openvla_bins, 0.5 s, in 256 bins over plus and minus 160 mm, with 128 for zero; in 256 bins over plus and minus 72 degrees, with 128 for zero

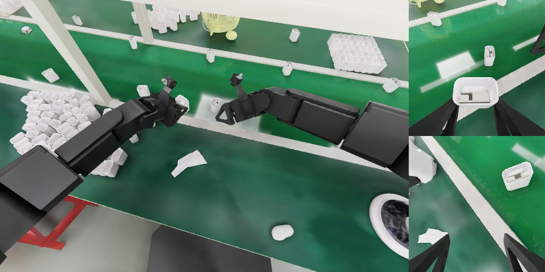R 71 -68 616, -61 19 77, 72 -28 64, 67. L -80 -101 609, 55 -26 79, 73 60 -32, 42. Base. Camera 593, 0 -50 -87

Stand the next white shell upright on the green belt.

126 92 155 158 131 111 173 98 82 179 126 105 84 75 128 128 128
